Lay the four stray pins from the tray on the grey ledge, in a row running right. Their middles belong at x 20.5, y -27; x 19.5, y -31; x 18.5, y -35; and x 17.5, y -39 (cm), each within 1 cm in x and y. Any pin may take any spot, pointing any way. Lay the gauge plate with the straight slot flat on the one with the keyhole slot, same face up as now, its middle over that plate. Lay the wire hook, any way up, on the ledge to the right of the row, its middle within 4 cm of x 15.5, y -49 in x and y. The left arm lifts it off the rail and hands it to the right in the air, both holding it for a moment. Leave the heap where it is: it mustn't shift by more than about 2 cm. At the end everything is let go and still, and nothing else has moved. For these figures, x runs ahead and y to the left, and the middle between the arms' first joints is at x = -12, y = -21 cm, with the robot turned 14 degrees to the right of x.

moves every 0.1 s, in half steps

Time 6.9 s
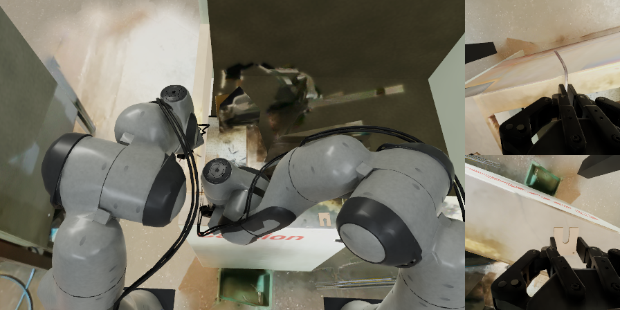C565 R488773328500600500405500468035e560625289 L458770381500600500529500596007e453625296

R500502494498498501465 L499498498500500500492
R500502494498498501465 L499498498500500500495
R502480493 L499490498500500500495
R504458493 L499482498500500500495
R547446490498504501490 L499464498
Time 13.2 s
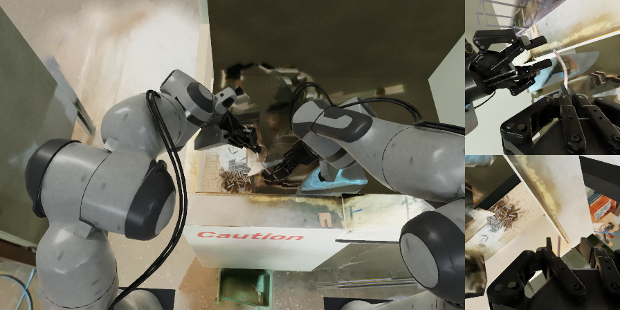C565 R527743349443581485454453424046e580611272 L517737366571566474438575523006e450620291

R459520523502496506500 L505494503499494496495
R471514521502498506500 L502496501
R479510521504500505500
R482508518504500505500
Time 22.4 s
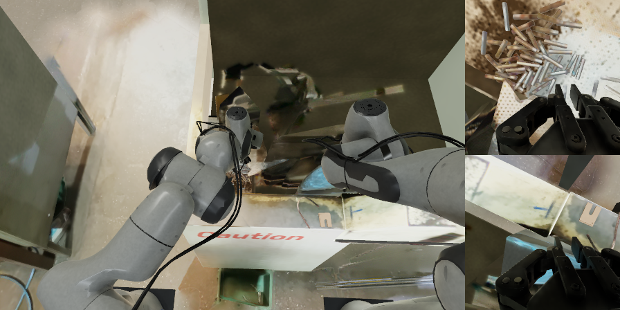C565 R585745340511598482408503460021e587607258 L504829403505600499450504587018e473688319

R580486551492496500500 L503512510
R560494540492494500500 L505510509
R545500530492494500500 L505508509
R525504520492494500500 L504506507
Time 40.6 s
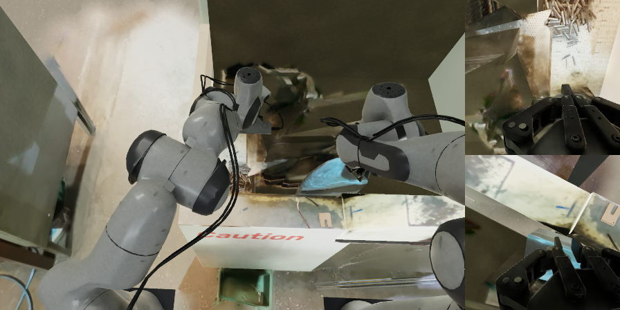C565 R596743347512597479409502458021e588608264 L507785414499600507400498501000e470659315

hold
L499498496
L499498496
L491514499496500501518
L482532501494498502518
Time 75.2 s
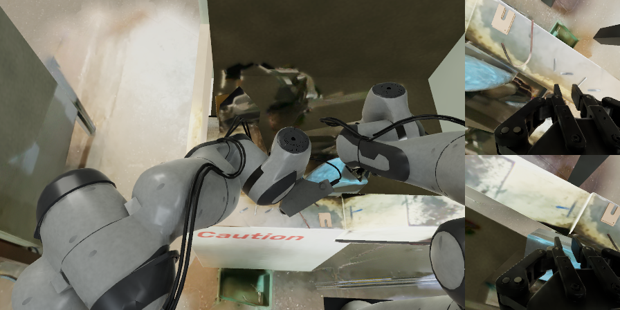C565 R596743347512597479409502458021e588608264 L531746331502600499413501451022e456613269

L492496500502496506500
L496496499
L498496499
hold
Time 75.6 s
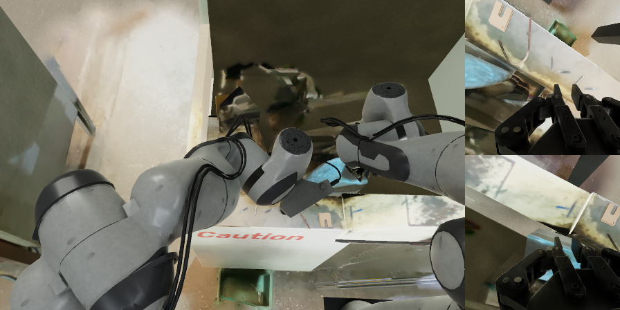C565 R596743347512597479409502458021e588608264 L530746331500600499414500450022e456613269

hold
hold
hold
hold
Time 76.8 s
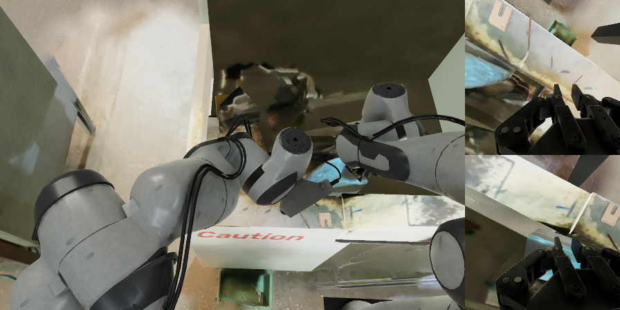C565 R596743347512597479409502458021e588608264 L530745331500600499414500449022e456613268

done
